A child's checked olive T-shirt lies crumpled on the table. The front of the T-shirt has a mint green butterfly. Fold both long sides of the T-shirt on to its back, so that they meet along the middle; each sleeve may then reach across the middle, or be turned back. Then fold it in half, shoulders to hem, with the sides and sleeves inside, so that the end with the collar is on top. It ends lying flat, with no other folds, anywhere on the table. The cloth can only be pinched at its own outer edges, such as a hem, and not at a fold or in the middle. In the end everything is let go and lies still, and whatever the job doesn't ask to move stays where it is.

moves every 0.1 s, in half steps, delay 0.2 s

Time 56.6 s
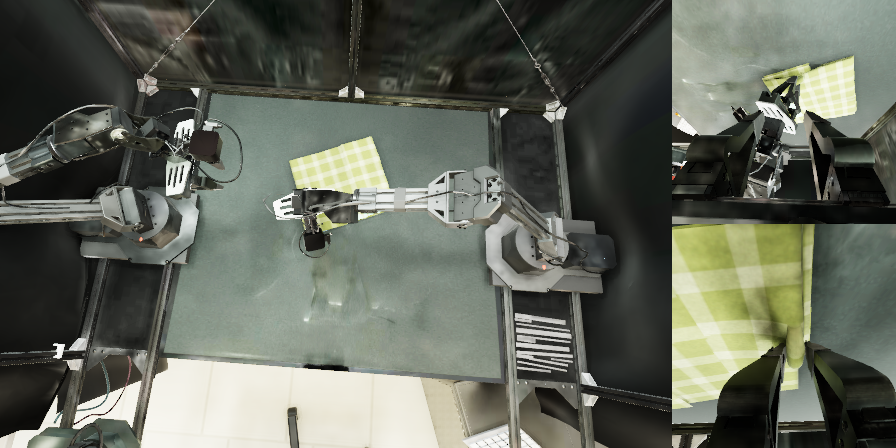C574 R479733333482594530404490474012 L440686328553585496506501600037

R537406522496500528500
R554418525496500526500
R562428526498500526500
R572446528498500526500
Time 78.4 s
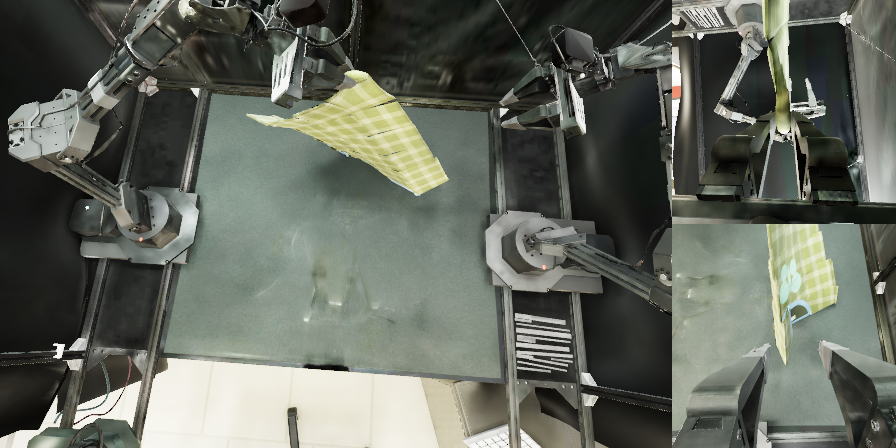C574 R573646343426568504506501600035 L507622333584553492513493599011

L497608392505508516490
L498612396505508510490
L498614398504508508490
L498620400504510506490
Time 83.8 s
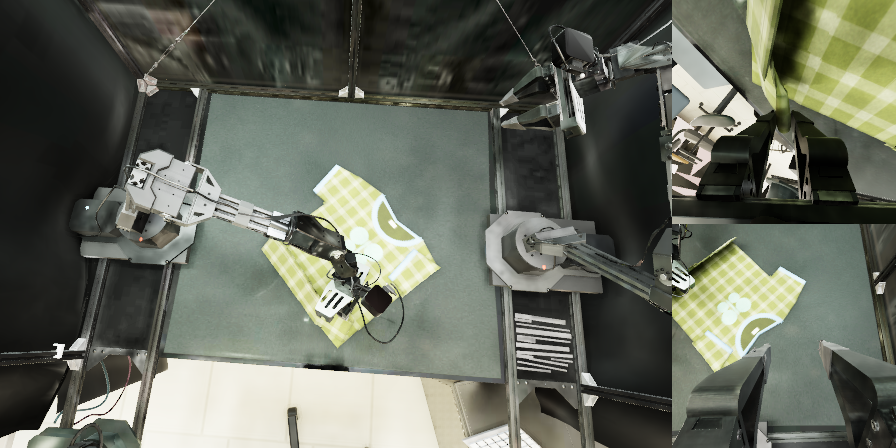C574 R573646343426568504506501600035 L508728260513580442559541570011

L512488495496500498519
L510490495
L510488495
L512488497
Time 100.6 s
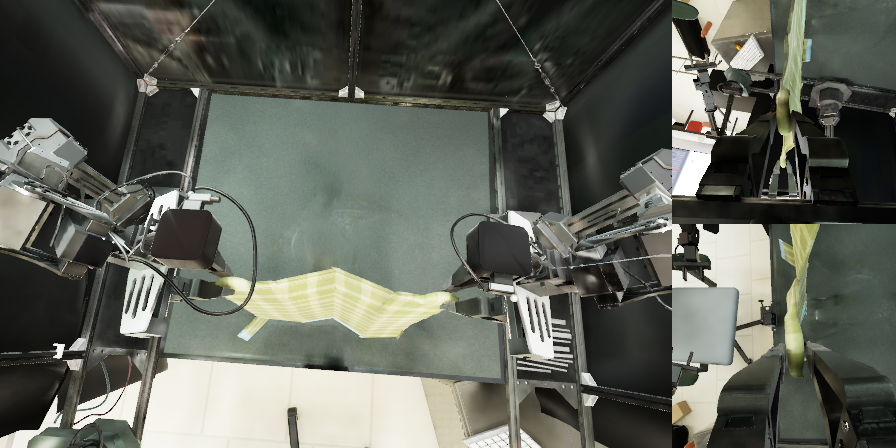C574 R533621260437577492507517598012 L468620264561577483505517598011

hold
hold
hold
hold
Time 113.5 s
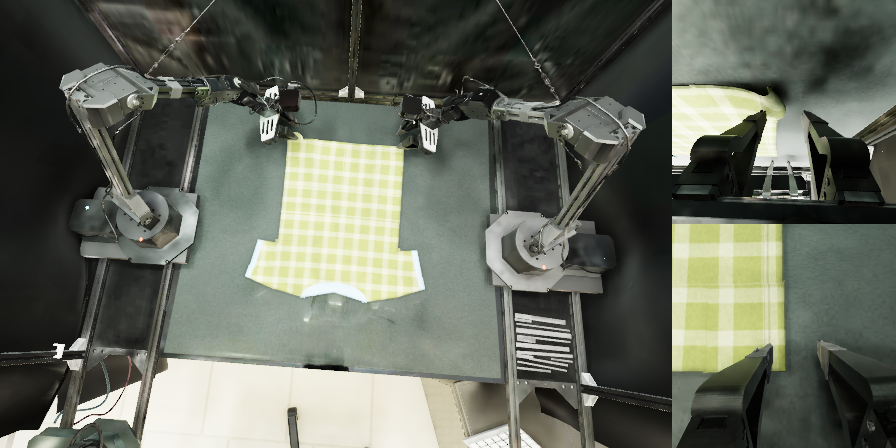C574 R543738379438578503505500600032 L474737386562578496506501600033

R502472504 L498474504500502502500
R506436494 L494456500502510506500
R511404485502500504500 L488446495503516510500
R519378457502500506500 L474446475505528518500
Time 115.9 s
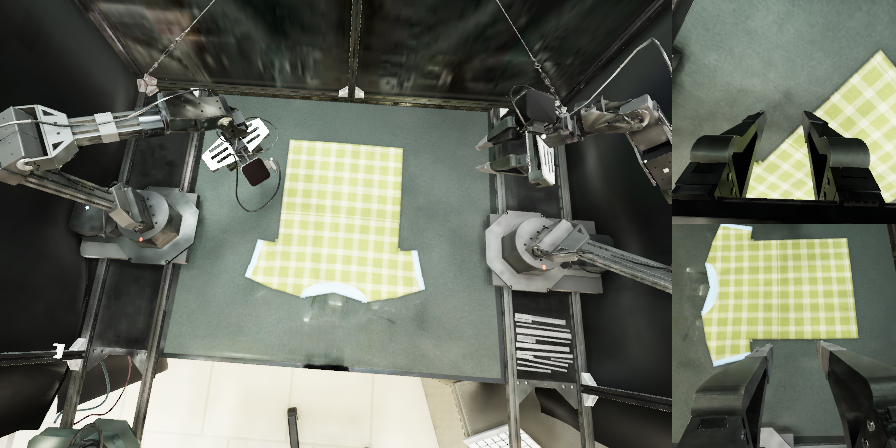C574 R563655326429570505506499600032 L446712350501600500580499560033

R494502502 L498508498
R496502502 L500506500
hold
hold
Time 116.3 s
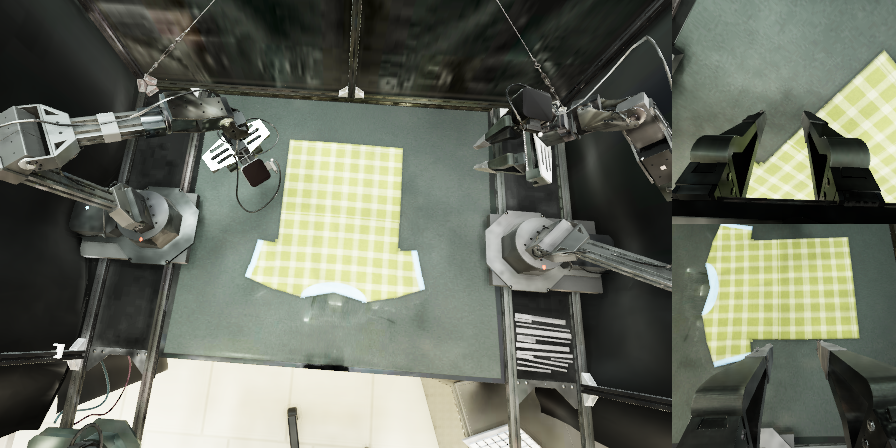C574 R563656326430571505506500600032 L446713350499600499580501560033

hold
hold
R498514498500508496500 L504502494502504502500
R494526496499516490500 L505504488504506502500
R488560493496534474500 L512510471506516506500
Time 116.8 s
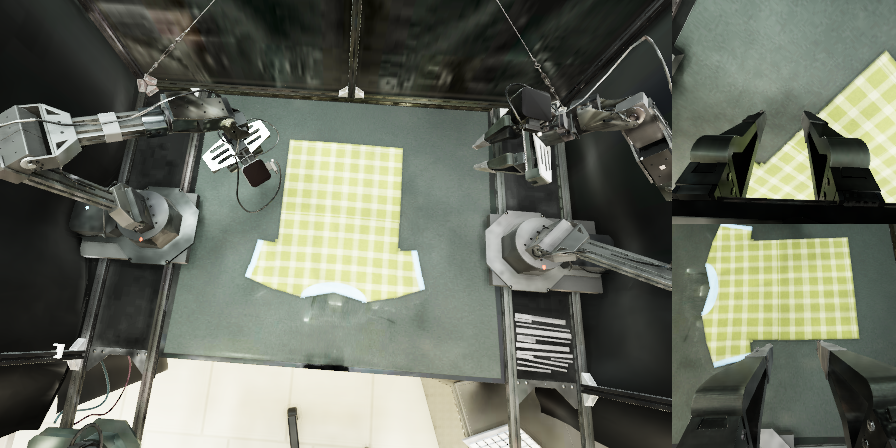C574 R562656327430571506509500600032 L446713350499600499580501559033

R483588491496548462500 L518516459508522508500
R475618487491560450500 L525520448513530509500
R473634492489568443500 L528524440515534511500
R476642495480574439500 L530526436515536511500
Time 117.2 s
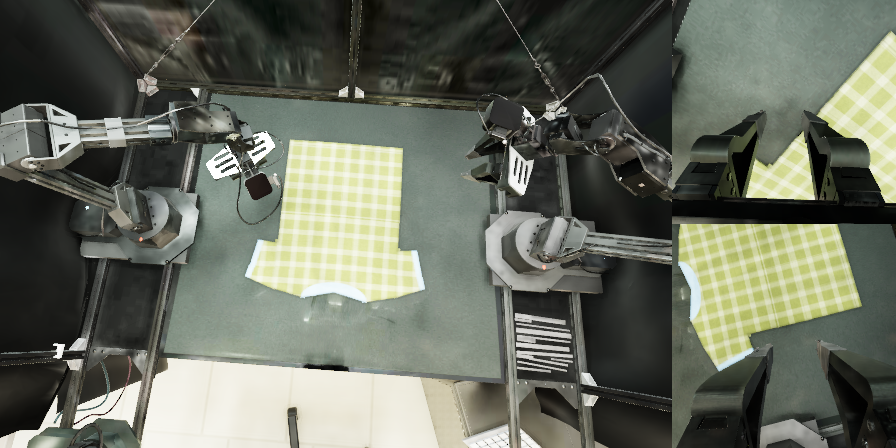C574 R558668324448584518538504592032 L449715343495600505588502548033

R480644497474578441500 L530524436517536509500
R480638495465580450500 L532522440518536507505
R475628491459582456500 L534520440518538507505
R473626490452584465500 L538520438518538505500
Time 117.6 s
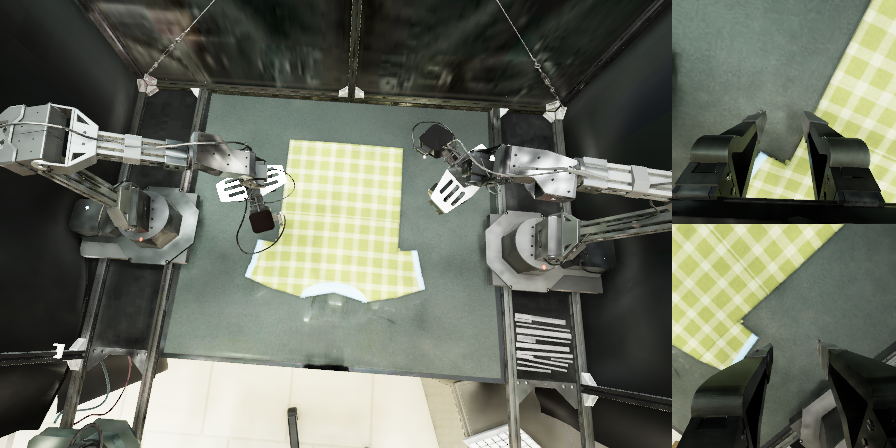C574 R553694321491598516578497563032 L453720332490598516596506527035

R473624492446586473500 L540518437518538503500
R470618494449578485500 L541524443516534501500
R468612496453570491500 L541528451514530499500
R472592498468550496500 L540532466512520497500
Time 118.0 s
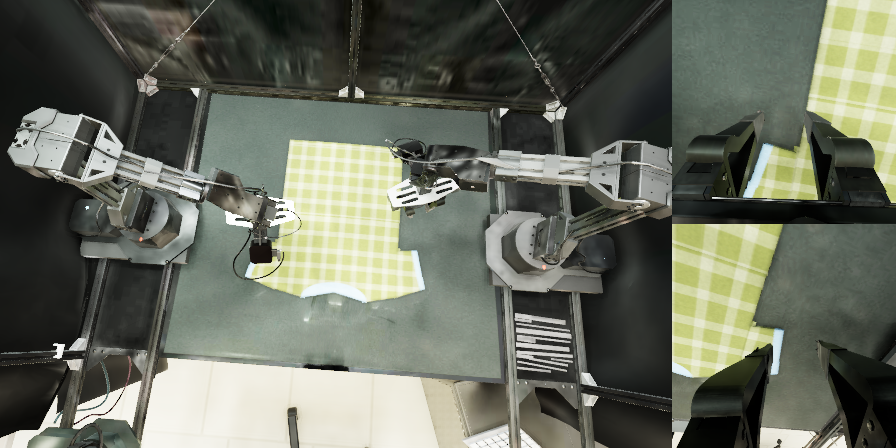C574 R547718318510598484598493518032 L458725321490595529600509504037

R482578501478536497500 L537536478508512496500
R492550500490518499500 L527530488504506496500
R500530504496508500500 L524520497
R506510504 L518506499
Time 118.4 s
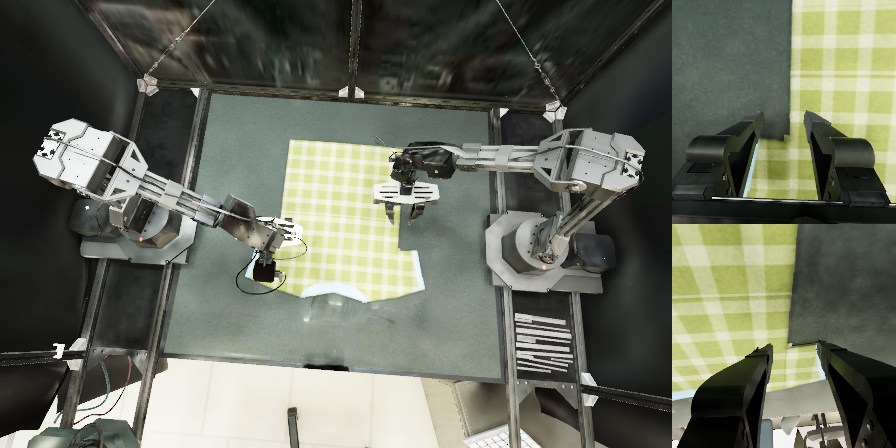C574 R541733317506594466600492496032 L463732316493594535599510494037

R510500503 L512500499
R512496503 L510494499
R512496503 L510494499
R514494505 L510494499
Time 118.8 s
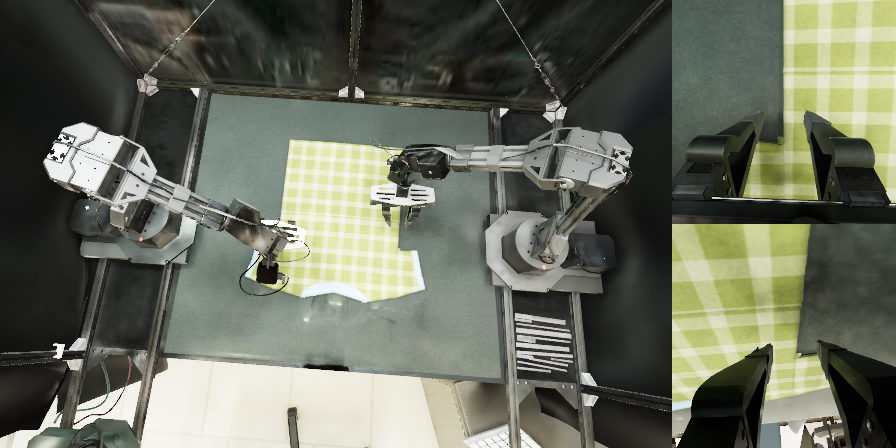C574 R540735317505594466600492494032 L464734316493594535599509494037

R510492505 L508494500
R504492504 L506496500
R502494502 L506496500
R502496500 L504496500
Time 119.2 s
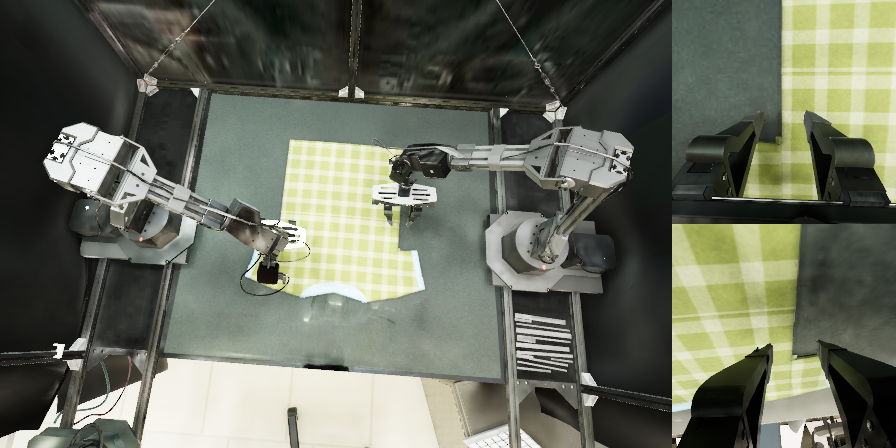C574 R542735318506594465599492494032 L465734316494594535599508494037

L502496500
hold
hold
hold
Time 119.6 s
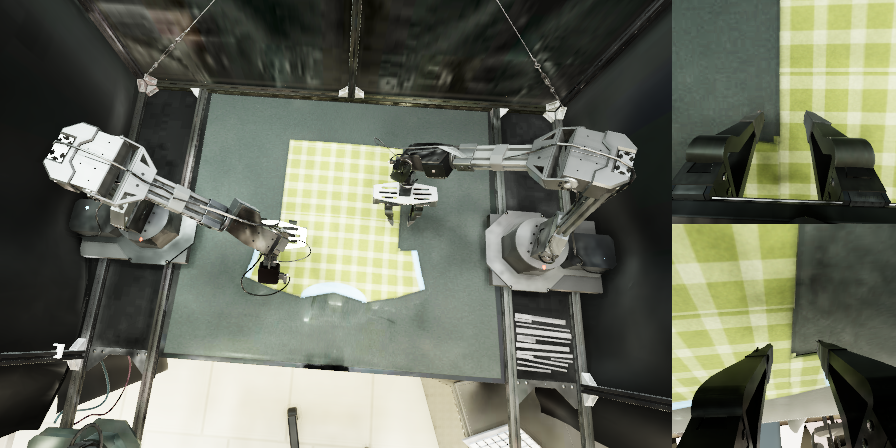C574 R542734318505594466600492494032 L465734316495594535600508494037

R496516502 L498516500
R492534504 L496536502
R494544502 L494546502
R498546500 L488548505
R502534498 L486536505
R502524498 L486526505
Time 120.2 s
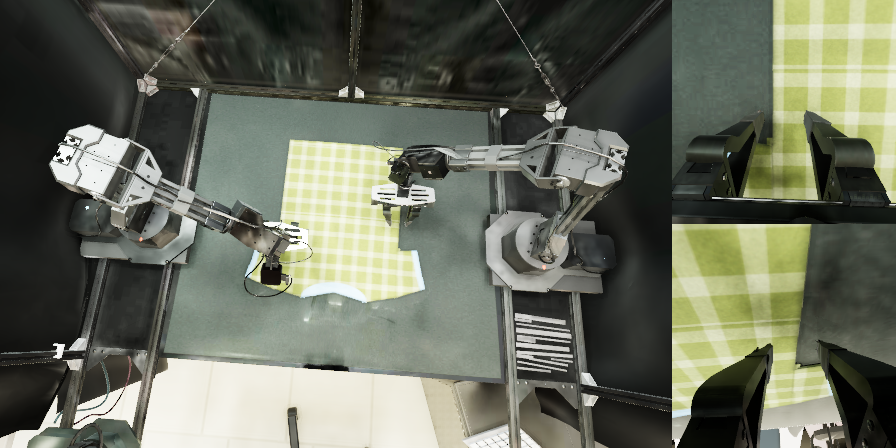C574 R541739318505594466600493495032 L466738315497594534600505494037

R502516498 L486520505
R502512496 L486516505
R502512496 L486514505
R504512496 L486512505
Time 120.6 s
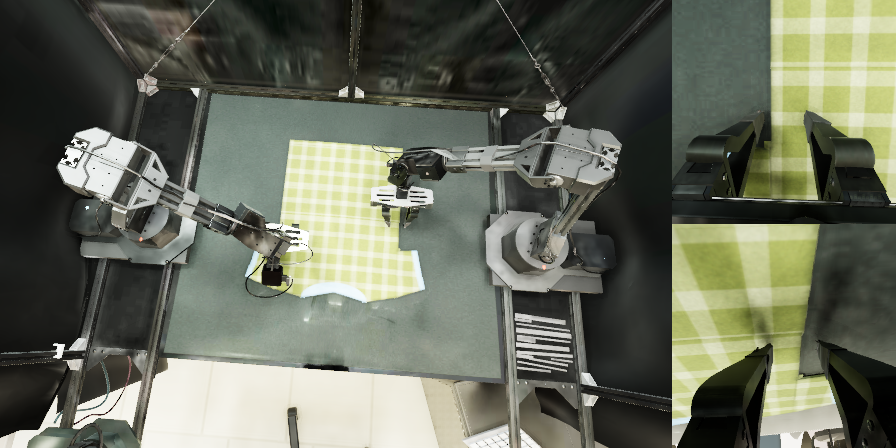C574 R541741319504594466600493494032 L466740315497594534600505494037

R504512496 L486510505
R504512496 L490508505
R504510498500500496468 L490508505500500504463
R504512496500500496468 L492506504500500504463
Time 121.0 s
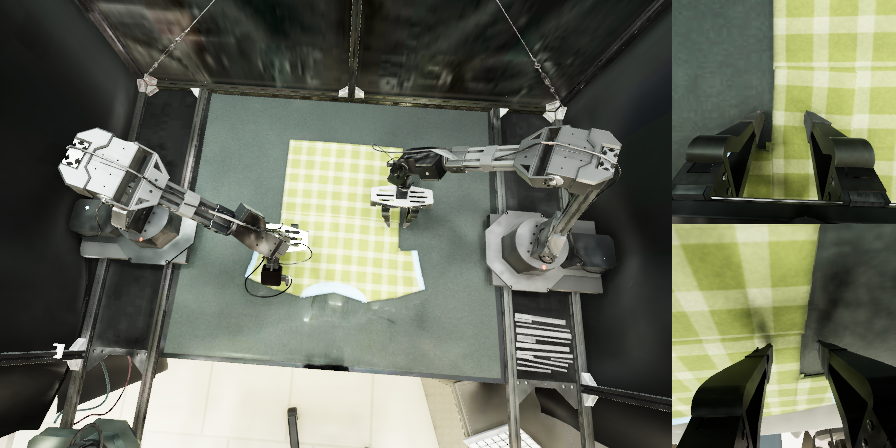C574 R541741318504594466600494494032 L466741316496594535600506494037

R504512498500500496481 L494504502500500502476
R502510498500500498489 L498504502500500502490
R504510498500500498489 L498504500500500502490
R502508498500500498489 L498504500500500502490
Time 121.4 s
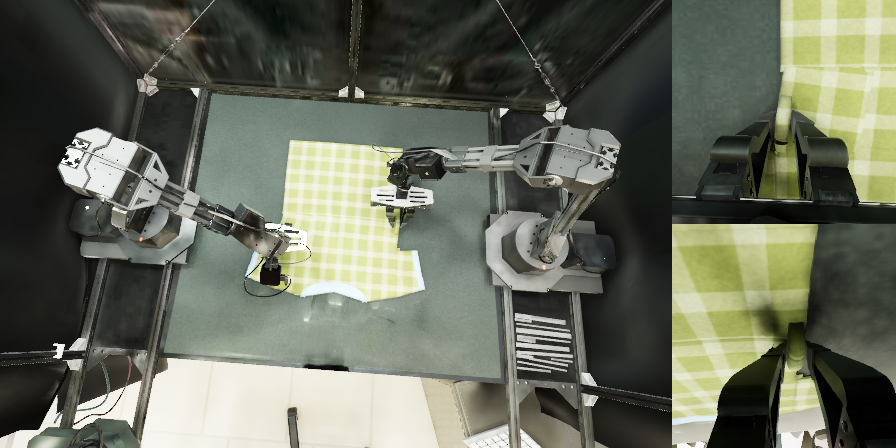C574 R541741318504594466600493494011 L465741316496594535600507494012

R502508498 L498504500
R502508498
R502510498 L498504498
R502508498 L498502500
R502508498 L498502500
R504510498 L498502500
R502508498 L498504498
R502510498 L498502500
R502508498 L498502500
R502510498 L498504498
R504510498 L498504498
R502508500
R502510498
R508492498500500494508 L498502500498500500508
R512474497499500490500 L498502500
R508454500499500486500 L498504498
R494434502499500486500
R478420503501498488500
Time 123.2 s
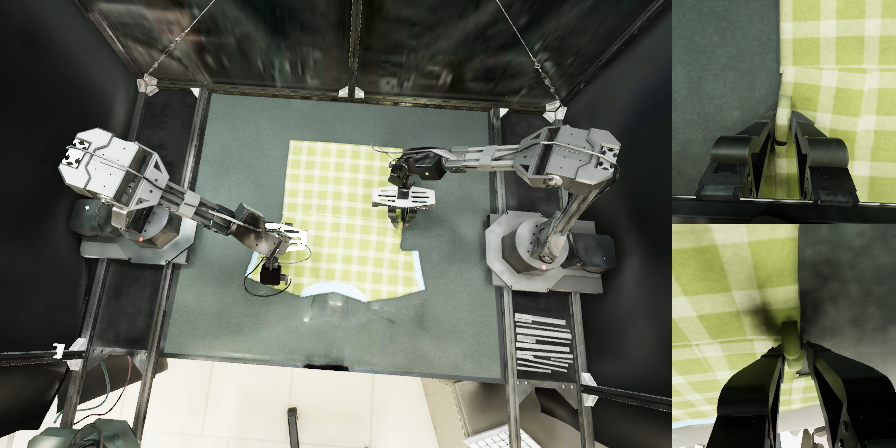C574 R544739318511593465599486493012 L465741316496593535600507494012

R468416500501498486500
R452416499501496486500 L498502498
R442420500499496484500
R430434500499496482500
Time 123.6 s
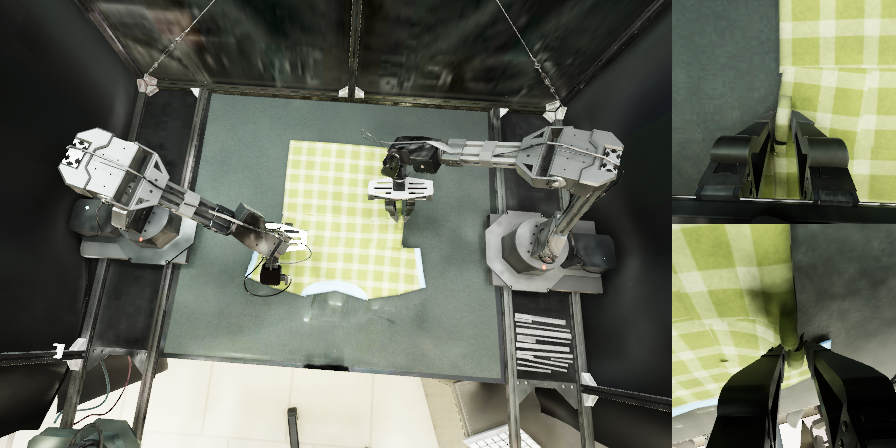C574 R540726319520591464597476493012 L465741316496593535600507494012

R422444501499498482500
R412458499501498482500 L492486498498500504500
R408470498501498482500 L488470499498500508500
R406488498499496482500 L492450500501500512500
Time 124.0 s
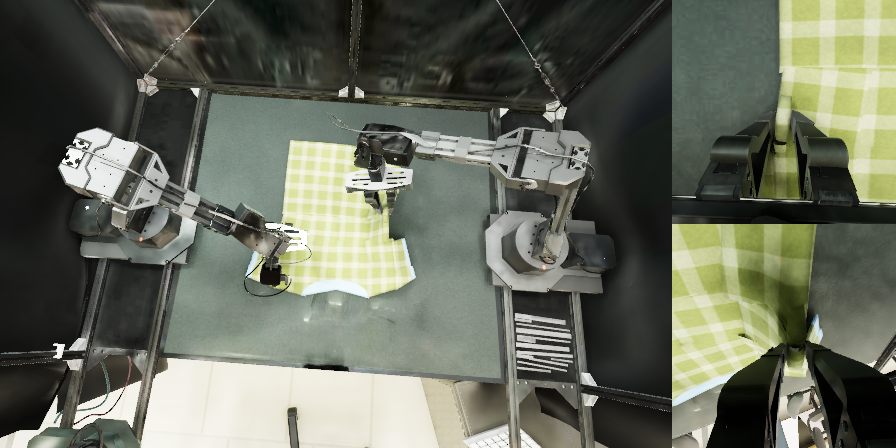C574 R527718320531588463593464493012 L465741316495594535600507494012

R408500498499496484500 L506432500501500512500
R422520497499498490500 L522420499499498514500
R434530496 L534414496499498514500
R447536493500498508500 L548414495499498514500
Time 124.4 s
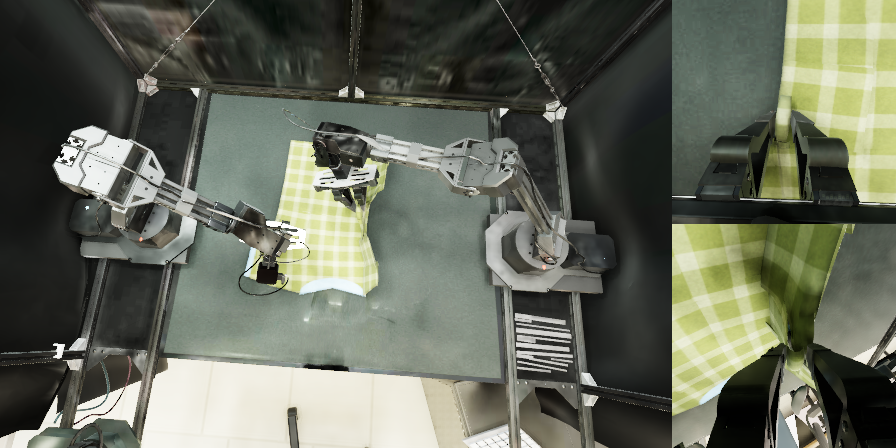C574 R512720322541583463588453493012 L463733316485592536598519494012

R458536495503498514500 L556418495501500516500
R471516492503498512517 L568432494501500516500
R481498491502498508517 L578440493499500518500
R489488491500498506511 L588456495499500518500
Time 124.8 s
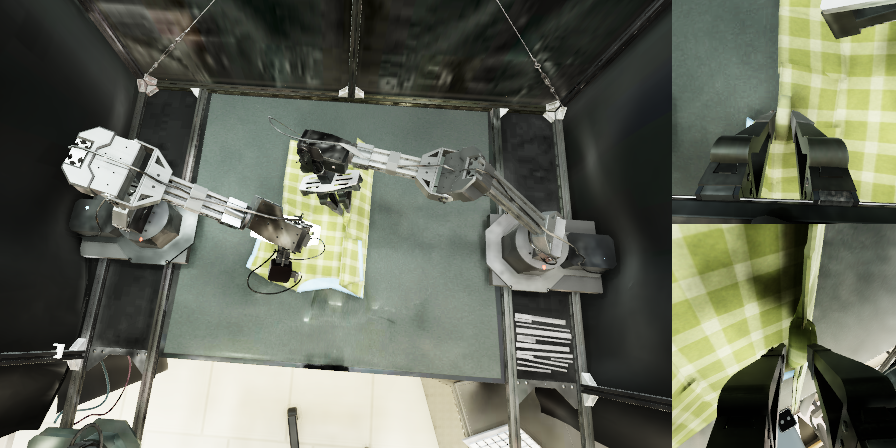C574 R506728322539585463589456493018 L471721315475589537595529494012

R489484491 L592466496499498518500
R493480490500498508500 L592482494501498516500
R499478490500498508500 L590494495501500514500
R506470492503498514500 L582514495499502512500
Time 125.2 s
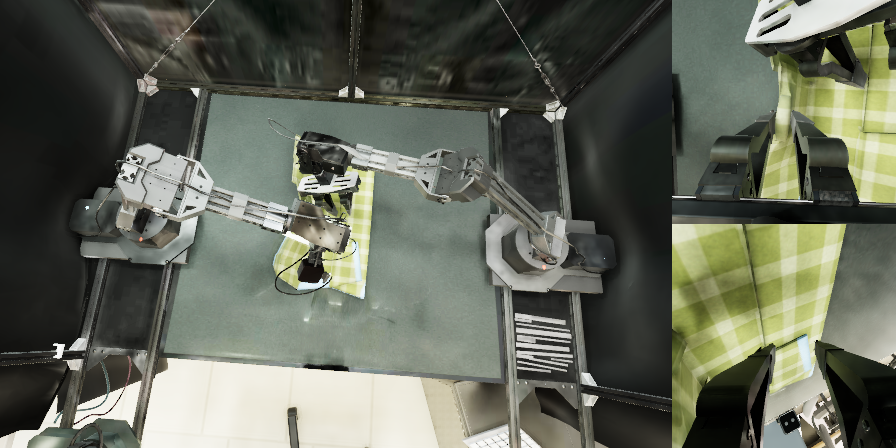C574 R506729322539585463590456493028 L486717314462585537590543496012

R504456492503500524500 L578526499498504508508
R504442492504500532500 L566532498498506502500
R503432488504500536500 L554534497498506498500
R515448489504498528500 L530510496498502498516
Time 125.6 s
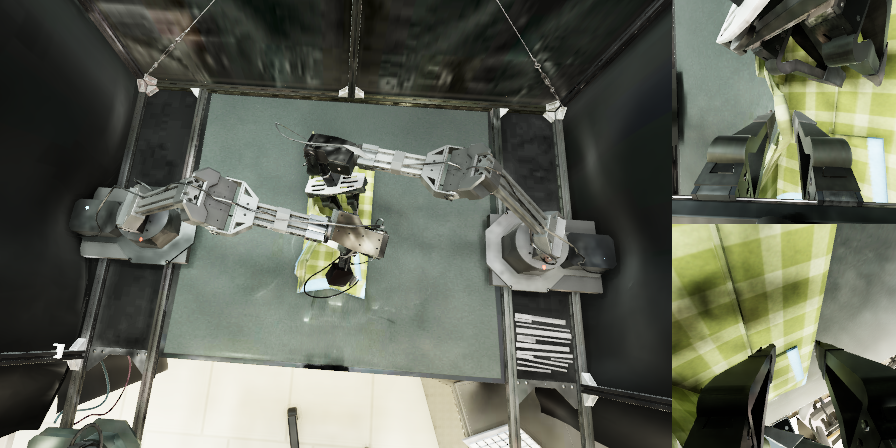C574 R509728322533587464592462493028 L497725314453580537586551497013

R520458493501500524500 L516494499498502498517
R516464497501500518500 L510480501498502496510
R510470499501500514500 L508478500
R504478504500502508500 L506478500
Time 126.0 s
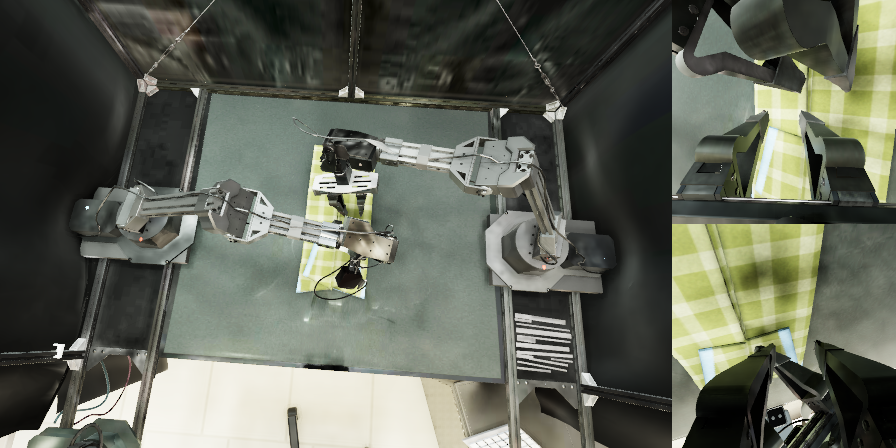C574 R512723320522591465596474495028 L500729314453580538585552496029

R502482506500502506500 L506478500
R500482506 L506480500
R500482506 L506480500
R500480506 L504482500
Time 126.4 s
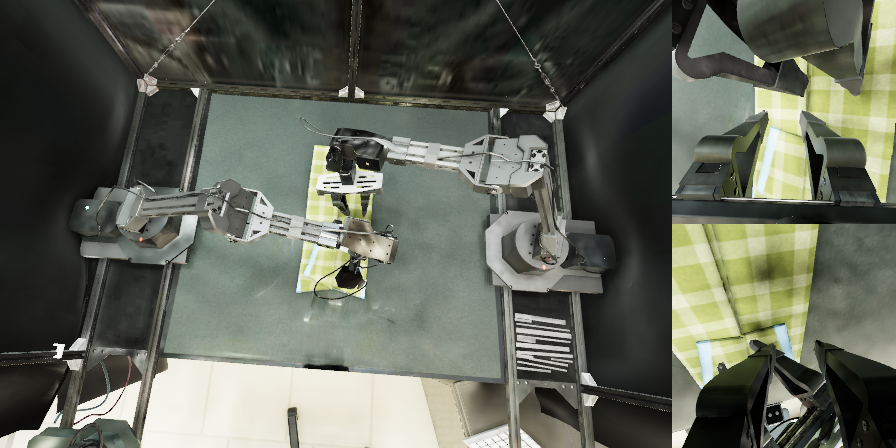C574 R513722319521591465597476495028 L500729314453580538585552496029

R498486504 L502488500
R500492502 L502492500
hold
hold
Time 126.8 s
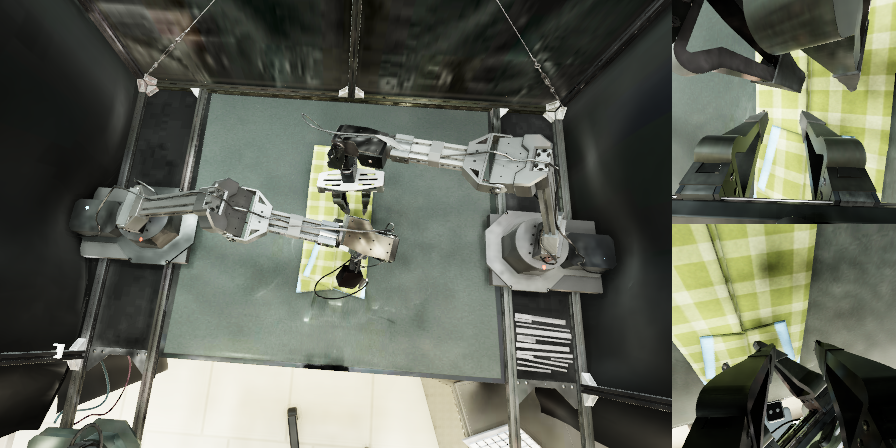C574 R513720320519592465597478494028 L501727314454581538586551495029

hold
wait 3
L490492499498500492500
L480484501499500482500
R508500492504492504500 L458476495494488468500
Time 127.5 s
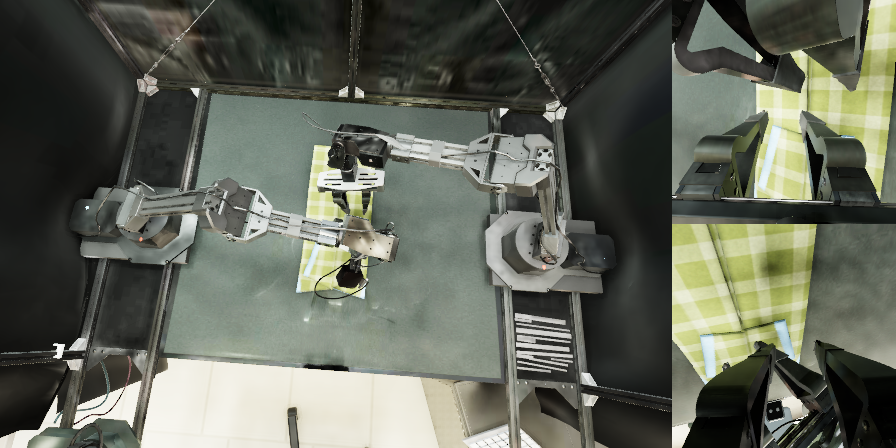C574 R513720320519592465597478494028 L500726314455581537587550495029

R517498483508484506500 L439474486491480458500
R536496462517468513500 L420478471485462453500
R551496441523454521500 L409486459481446451500
R558496424530442526500 L409498445475434457500
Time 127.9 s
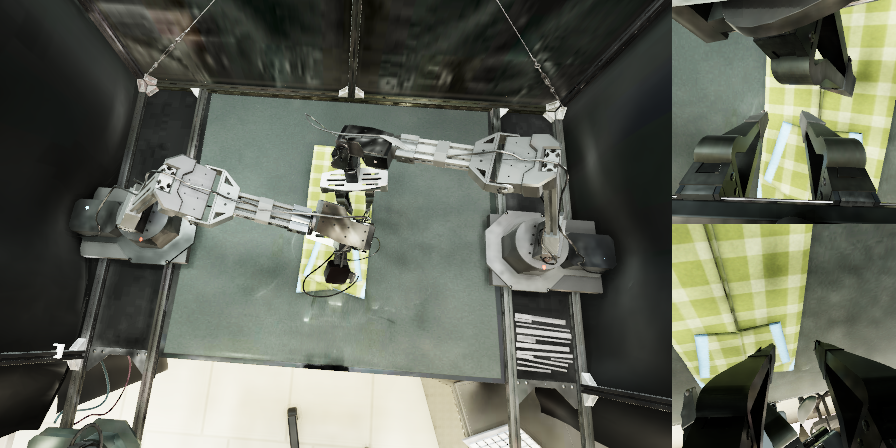C574 R517719319518594470598482501028 L492719313474592529596526506029

R561498418532436530500 L414508437474428464500
R549504419532434528500 L430518432470424472500
R536508408532430524500 L444524441469420478500
R519516415531430522500 L464528434465418484500
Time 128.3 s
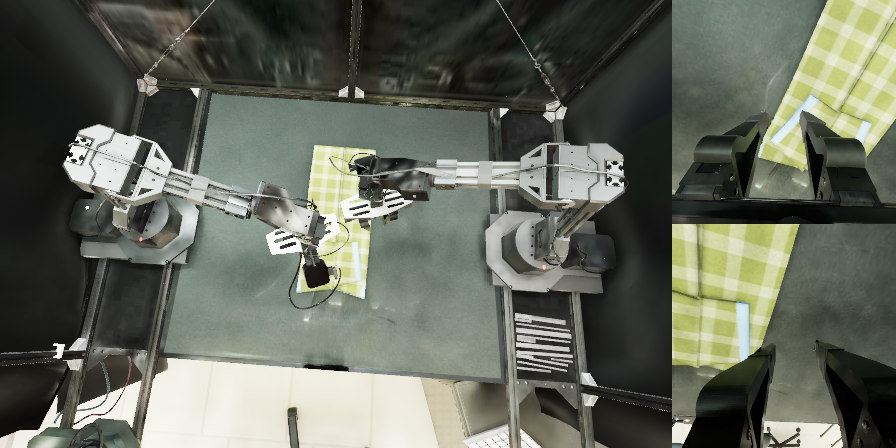C574 R527718307507600493594496534028 L478716303492600506589504545029

R507520421533430520500 L476532431463418486500
R497524422534430524500 L486534431465416482500
R493524420532430526500 L490534430467416478500
R479526421524430533500 L504538428476418471500
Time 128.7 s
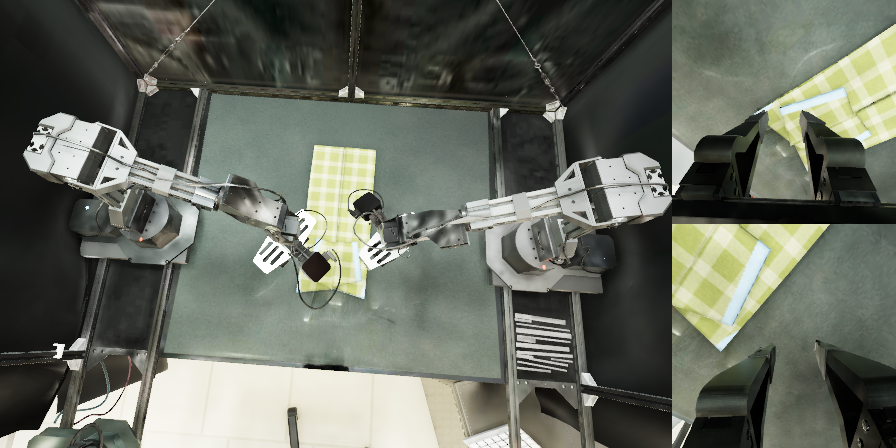C574 R529719293491599512572499569028 L474717292509598485555508583029

R467530422516430535500 L516542431486420469500
R454542433508440534500 L530552438498434470500
R446552441502448530500 L539560448506446474500
R455562457499464520500 L534572464511468483500
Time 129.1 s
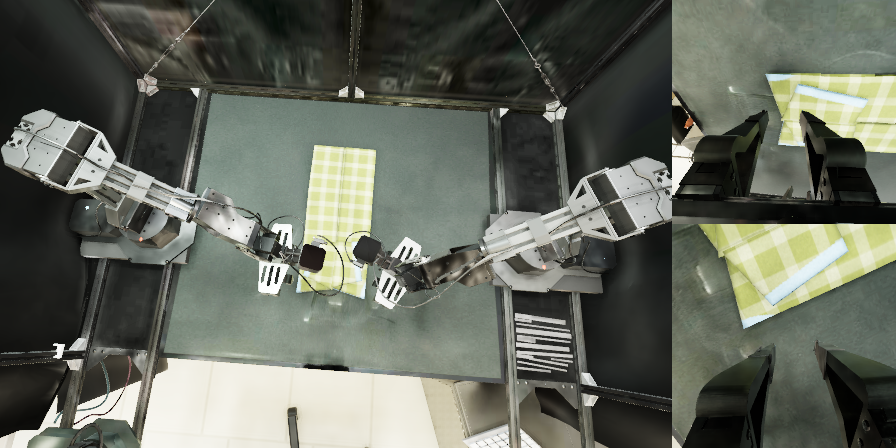C574 R524722280464592513539503592028 L478720281538592486506513599029

R464566468501476510500 L528576474513486491500
R481558479502486502500 L521564485510496497500
R491550487502492498500 L513552489506500502500
R495534490 L504538492
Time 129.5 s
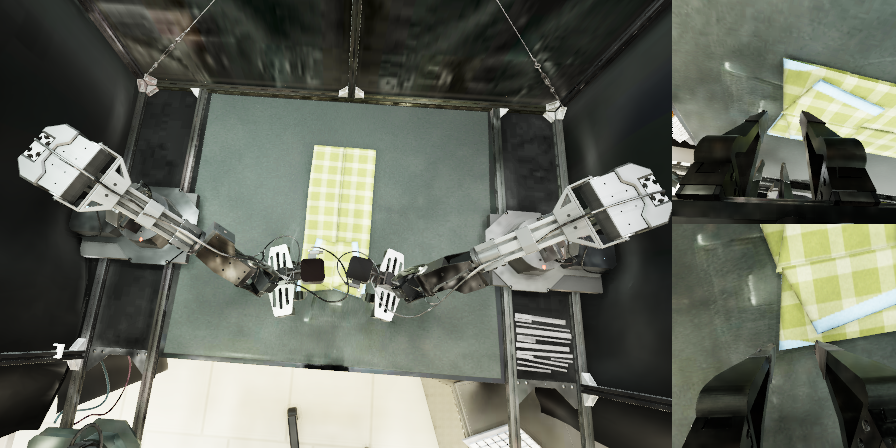C574 R516729275453588505523507597028 L483728276548588498489509599029

R500526492 L498532494
R502522494 L498528496
R502520494 L496528494
R502520496 L496528494
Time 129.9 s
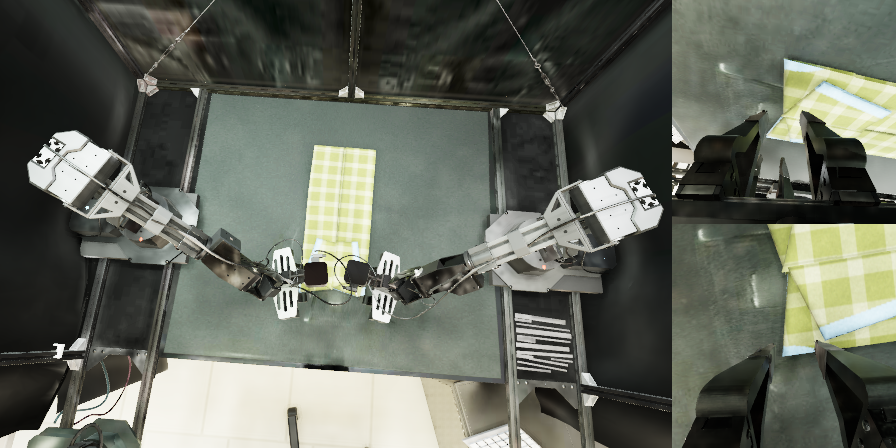C574 R516731274453588504522507597028 L484730276548588498489508599029

R502520494 L498518496
R500514494 L498512498
R500506494 L498506498
R498502496
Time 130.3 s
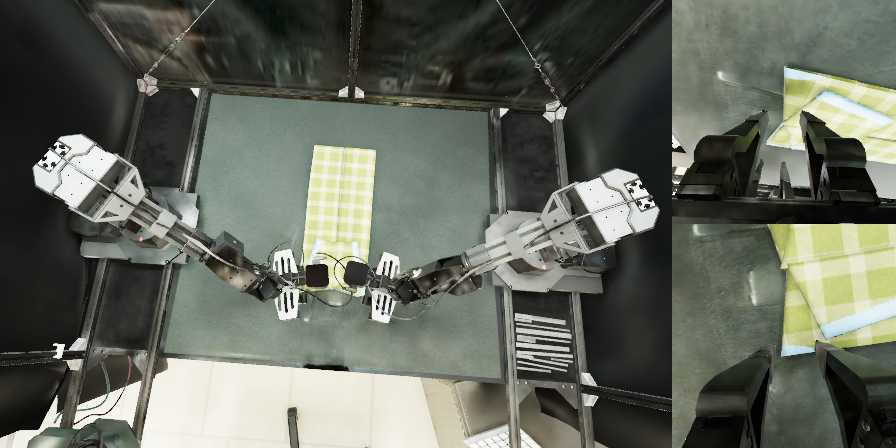C574 R516733274454589505522506597028 L484733276546589499490507599029

R498500496
hold
R498498496
hold
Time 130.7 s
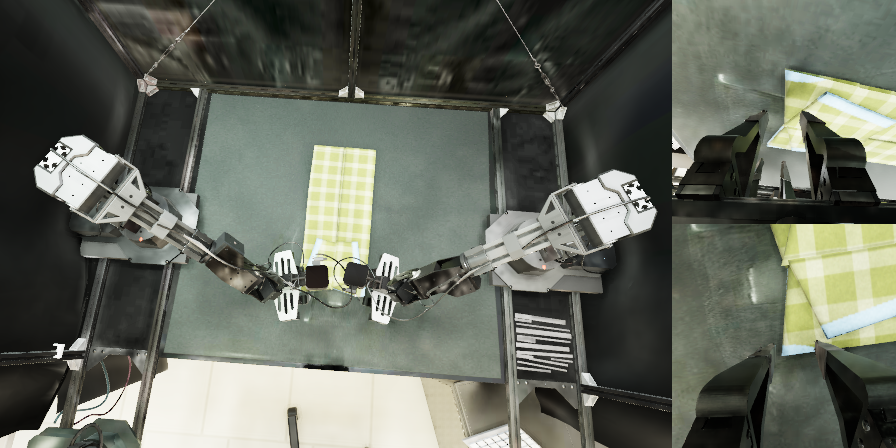C574 R516734274454589505521506598028 L484733275546589499490507599029

hold
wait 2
R492514500500502500500 L492516500
R484530497 L486534501500502500500
R486536497 L484542503
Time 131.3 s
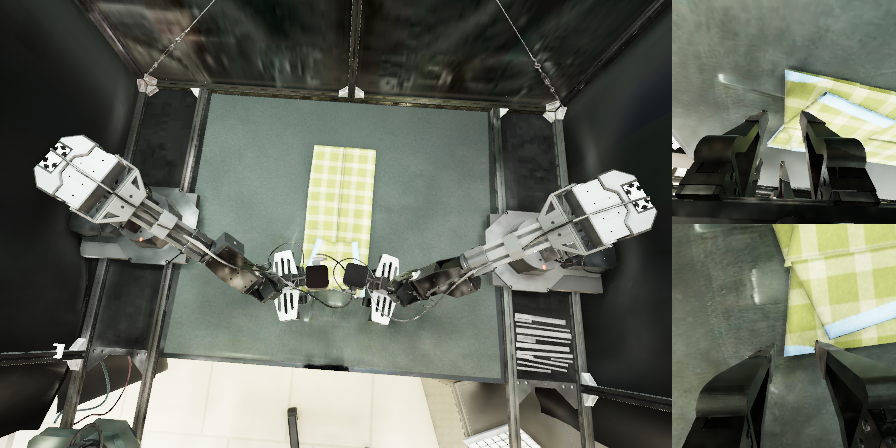C574 R516734274454589505522506597028 L484733275547588499489507599029

R492534498 L486544503
R498524502 L490532505
R498514502 L490524505
R502512504 L490516505
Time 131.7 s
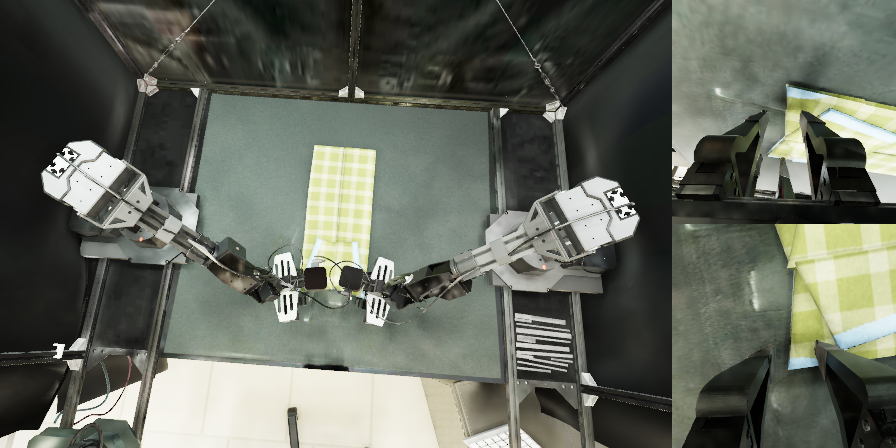C574 R513739273453588505522507597028 L483739275547588498490508599029

R504512506 L490512505
R508512504 L488510505
R508512504 L488510507
R508512506 L488512507
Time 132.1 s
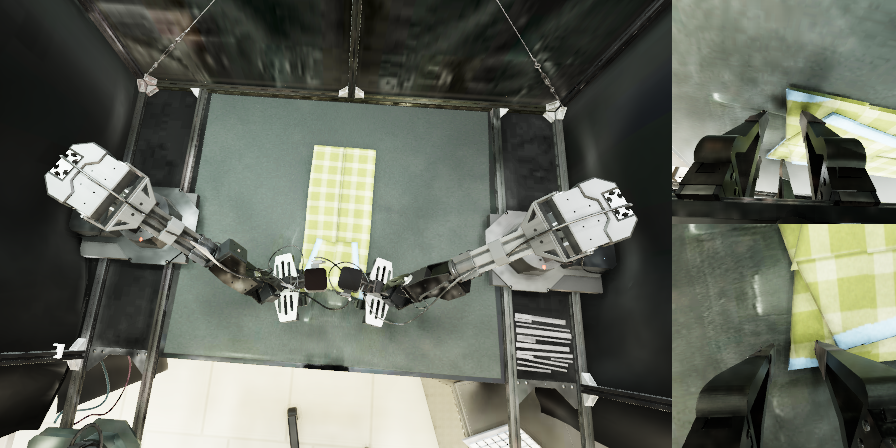C574 R513739272452588504521507597028 L484740275548588498490508599029

R508512504 L488512507
R508510506502502498472 L490510505500500502471
R508510506502502498472 L492508504500500502471
R508510504502502498484 L494506502500500502485
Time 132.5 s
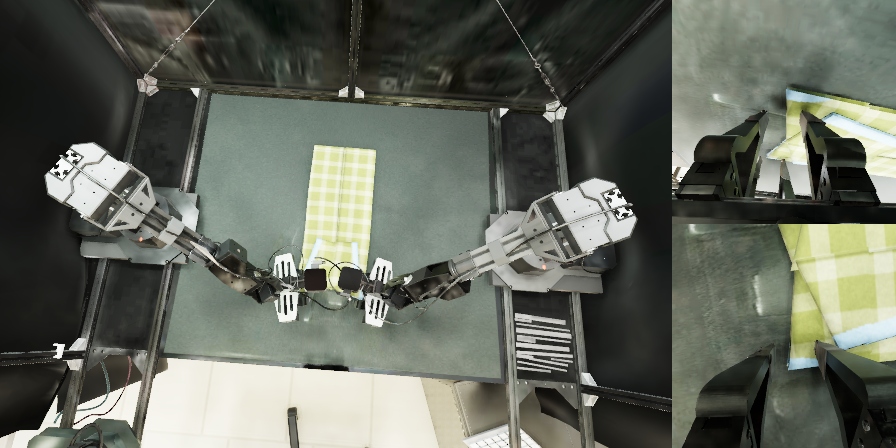C574 R513739273452588504522507597016 L483740275548588498491507599016

R508510506500502496487 L494506502502500502490
R508508506500500496487 L494506502500498502490
R506508506502500498487 L494506502500498502490
R506508506 L492508502
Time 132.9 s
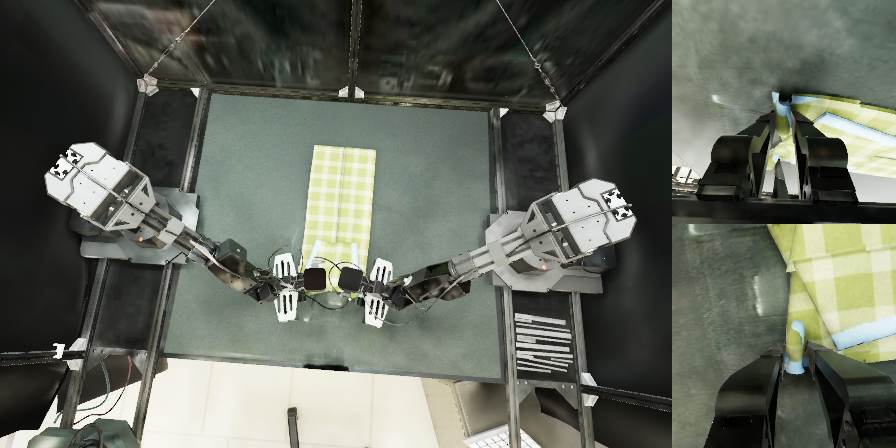C574 R513740272452588504522507597013 L483740275548588498491508599011

R506508506 L494506502
R508508506 L494506502
R508508506 L494506504
R508508504 L494506502
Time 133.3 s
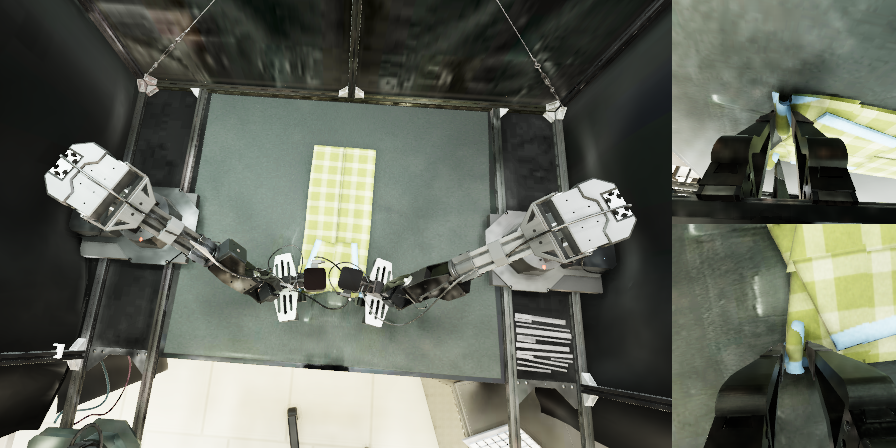C574 R513740272452588505522507597013 L483740275548588498491508599011

R508508504 L494506502
R508508506 L494506504
R508508504 L494506504
R508508504 L494506502
R508508504 L494506502
R508508504 L494506502
R508508506 L494506502
R508508506 L494506504
R508492508500502496508 L494490504500500502508
R509476509 L495474510
R507444520496502498500 L497444518496500502500
R501414524492502502500 L503414524494500498500
R497386544488502507500 L511390543490498497500
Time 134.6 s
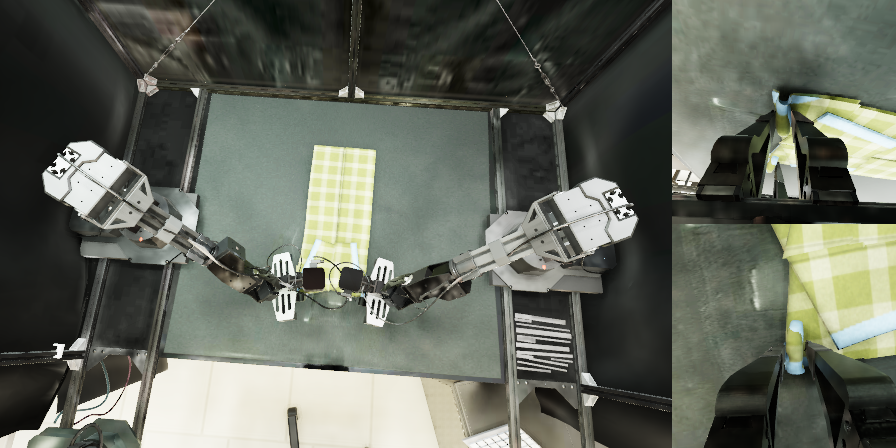C574 R515738273455589504520505598013 L481738276545589497492507599011

R496376560486502507500 L513378555488500495500
R497378578488502507500 L518376573486500495500
R497382588488500507500 L521380583486500495500
R496388598489500509500 L524388593488500493500
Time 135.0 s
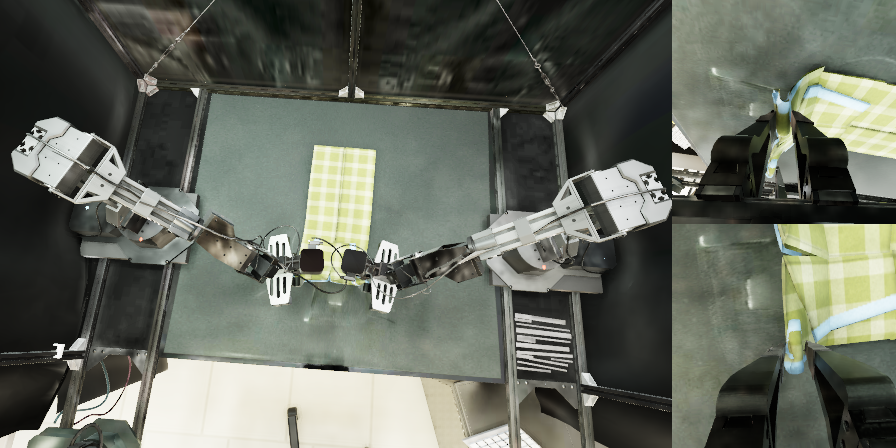C574 R516721282455589499518510598013 L481721285544590492495511599011

R496394604489500509500 L522394597488502493500
R499410612488498507500 L522408607488504493500
R501420618488496507500 L521418615488504493500
R501434624487498509500 L521432621486504493500
